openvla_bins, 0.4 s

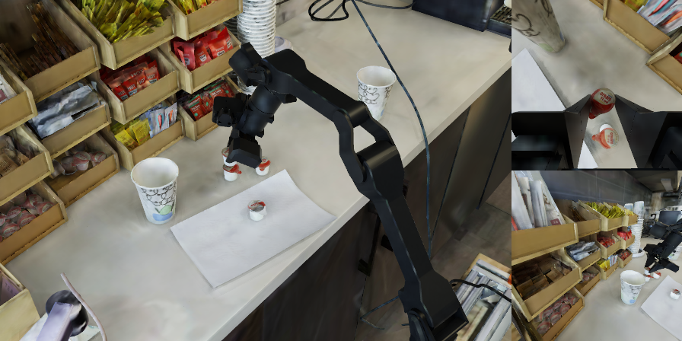R -51 -37 1250, -47 63 61, 1 -69 72, 34. Camera 868, 0 -75 -66

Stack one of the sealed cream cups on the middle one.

128 133 131 128 128 128 97
